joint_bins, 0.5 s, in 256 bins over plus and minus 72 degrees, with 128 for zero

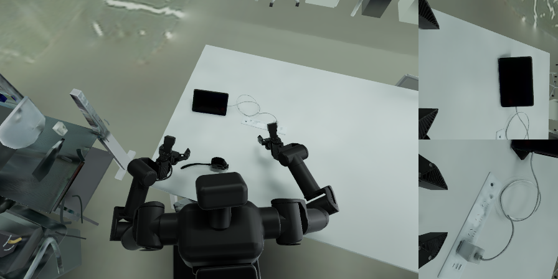R joints -16 -44 18 -100 -55 49 -20, 576 -326 93, 72 3 -69, 13 -99 9, 63. L joints -5 29 0 -137 65 77 33, 468 177 203, 75 -23 -62, -30 -95 -1, 106. Camera -154 34 1383, 49 -1 -87, -4 -100 0

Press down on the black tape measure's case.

115 105 149 109 140 141 174 133 96 146 91 139 132 130 104 104
